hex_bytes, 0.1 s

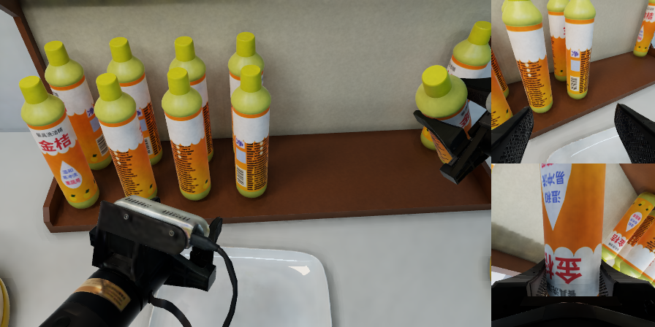R 229 312 395, -51 16 84, -65 57 -50, 45. L -80 396 289, 36 28 89, 92 0 -38, 76. Camera 550, -1 72 69, 100 1 0

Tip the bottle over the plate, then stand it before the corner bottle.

8806D87BD8BE8109C4FFF7E78CB9108FF8277BD37B
